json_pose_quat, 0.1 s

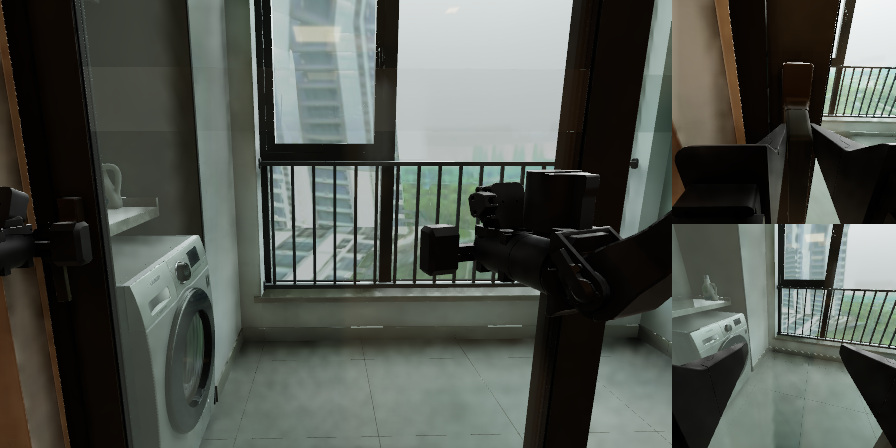R 423 -186 231, 96 26 -3, 26 -96 0, 86. L 482 448 219, 100 1 -5, 1 -100 2, 17. Camera -139 6 365, 98 -2 -20, -2 -100 0
{"right": {"position": [0.423, -0.186, 0.231], "rotation": [0.092, -0.710, -0.095, -0.692], "gripper": 0.086}, "left": {"position": [0.482, 0.448, 0.219], "rotation": [0.002, 0.725, 0.012, 0.689], "gripper": 0.017}}

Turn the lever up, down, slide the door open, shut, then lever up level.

{"left": {"position": [0.482, 0.437, 0.219], "rotation": [0.010, 0.724, 0.010, 0.690], "gripper": 0.002}}
